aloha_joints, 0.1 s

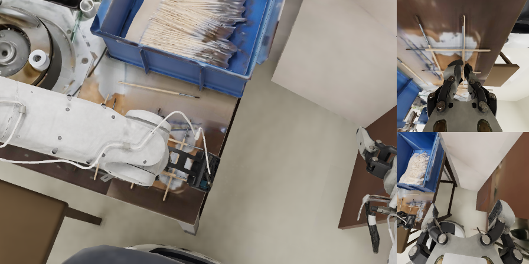R joints -67 -41 80 -135 -49 32 76, 452 -238 284, 79 13 -60, 16 -99 -2, 120. L joints -4 -59 32 -106 22 -7 -56, 321 128 27, 4 0 -100, -100 -2 -4, 3. Camera 196 -7 996, 22 8 -97, 32 -95 0
[-0.068, -1.038, 0.558, -1.846, 0.387, -0.117, -0.983, 0.02, -1.169, -0.710, 1.390, -2.358, -0.848, 0.556, 1.330, 1.00]

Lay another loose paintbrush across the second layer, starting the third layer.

[-0.055, -1.045, 0.562, -1.833, 0.396, -0.115, -0.974, 0.00, -1.169, -0.710, 1.390, -2.358, -0.848, 0.556, 1.330, 1.00]
